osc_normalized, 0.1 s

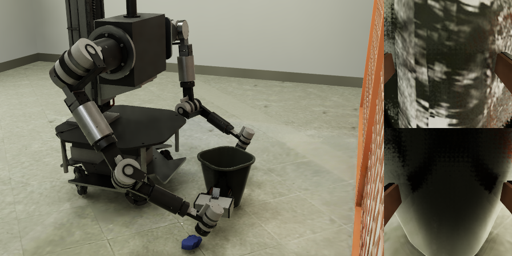R 498 -112 112, -5 100 1, 100 5 0, 74. L 482 87 112, 5 -100 0, 100 5 0, 74. Base. Camera 922 -1708 991, -31 89 -34, 95 33 0

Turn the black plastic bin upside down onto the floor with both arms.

[0.001, 0.005, 0.000, 0.000, 0.000, 0.000, -1.00, -0.001, -0.006, -0.001, 0.000, 0.000, 0.000, -1.00, 0.000, 0.000, 0.000]
